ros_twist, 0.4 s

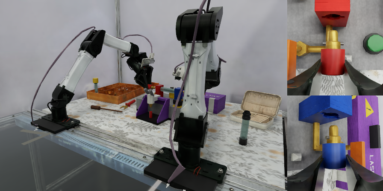R 388 -171 120, 51 76 -41, 70 -9 71, 28. L 420 89 117, -9 -80 -59, -99 14 -3, 28. Camera -482 -471 350, 81 53 -26, 55 -84 -1

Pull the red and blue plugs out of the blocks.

right_twist: {linear: {x: -0.026, y: -0.057, z: 0.064}, angular: {x: -0.03, y: 0.22, z: -0.14}}
right_gripper: {position: 0.000}
left_twist: {linear: {x: 0.005, y: 0.030, z: 0.032}, angular: {x: 0.00, y: -0.01, z: 0.00}}
left_gripper: {position: 0.000}
